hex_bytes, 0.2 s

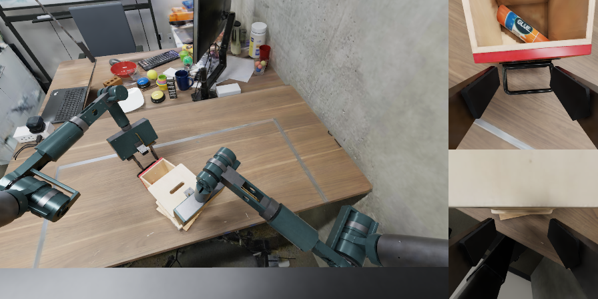R -89 670 276, -18 96 19, 70 -1 71, 64. L -297 693 474, 29 91 -29, -69 0 -72, 60. Base. Camera 791, 0 79 61, 100 0 0

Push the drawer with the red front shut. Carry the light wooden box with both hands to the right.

8437EF8328067FB8093628477EA8468107E87E53EF800800800
